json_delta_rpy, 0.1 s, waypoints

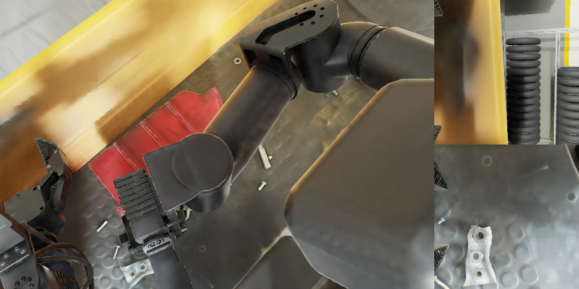R 280 132 55, 5 4 -100, 32 95 5, 57. L 485 225 270, 95 -16 -28, -16 -99 2, 103. Camera 117 129 789, 29 -27 -92, -67 -74 0

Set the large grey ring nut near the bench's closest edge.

{"right": {"position": {"x": 8.5, "y": -10.3, "z": 1.3}, "rotation": {"roll": -1.1, "pitch": -0.3, "yaw": -1.1}, "grip": 0.56}}
